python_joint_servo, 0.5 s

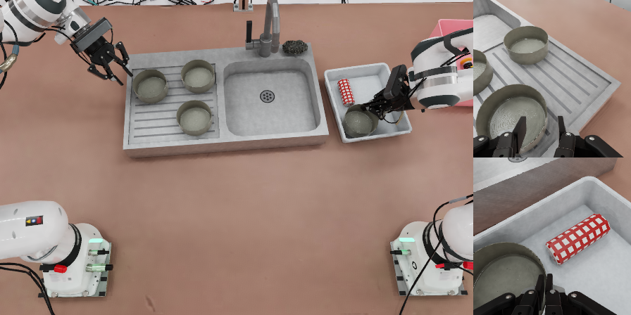R joints 1 18 4 -142 89 149 -142, 475 -416 47, 26 55 -80, 90 -44 -1, 7. L joints 8 28 -9 -103 -28 99 141, 517 399 171, -45 -55 -71, -78 63 0, 41. Camera -99 33 1037, 36 1 -93, 0 -100 -1
right.servo_j([0.018, 0.305, 0.065, -2.484, 1.547, 2.600, -2.478])
right.gripper.move(0.007)
left.servo_j([0.148, 0.494, -0.160, -1.799, -0.493, 1.720, 2.466])
left.gripper.move(0.041)

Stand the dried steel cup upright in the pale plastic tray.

right.servo_j([0.019, 0.337, 0.072, -2.464, 1.594, 2.625, -2.509])
right.gripper.move(0.000)
